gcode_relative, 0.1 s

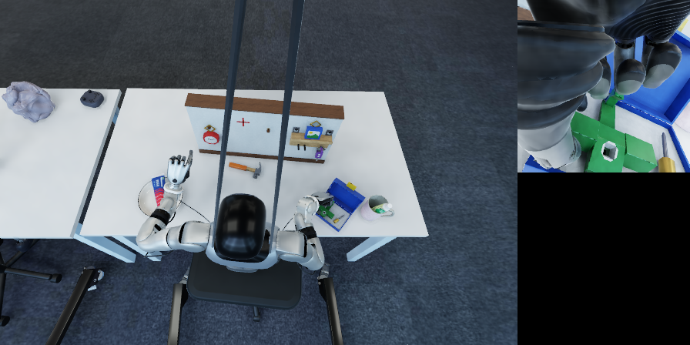R 241 -286 22, 1 -2 -100, 86 -52 2, 32, tips -39 71 131, -38 116 129, -32 75 77, -47 78 73, -57 81 60. L 311 236 219, 93 -34 -17, 10 -22 97, 35, tips 12 73 133, 10 121 131, 14 81 76, 29 84 75, 42 84 66. Camera -196 -47 1057, 48 3 -88, 9 -100 2

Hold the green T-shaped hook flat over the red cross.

T1 G91 G1 X0.0 Y0.0 Z0.0 A0.0 B0.0 C0.0 S29.8
T2 G91 G1 X0.0 Y0.0 Z0.0 A0.0 B0.0 C0.0 S35.9
